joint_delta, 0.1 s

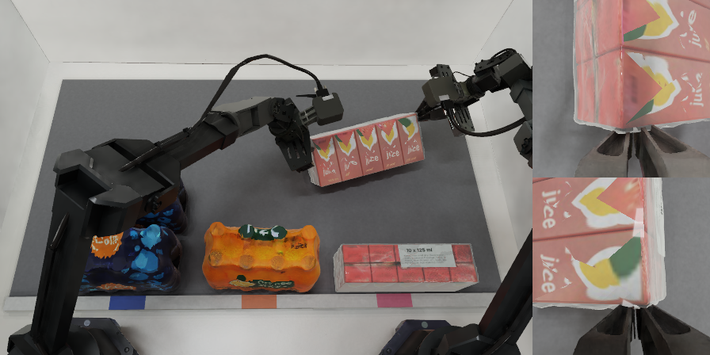R joints -19 43 -16 31 73 -138, 500 -342 100, 4 52 -86, 94 27 20, 0. L joints -37 40 -8 -29 39 58, 421 -97 94, 12 -46 -88, -97 -24 -1, 0. Camera 5 -2 852, 42 -1 -91, 0 -100 1

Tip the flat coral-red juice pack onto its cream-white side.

R521452541472558540500 L451443547491485473500
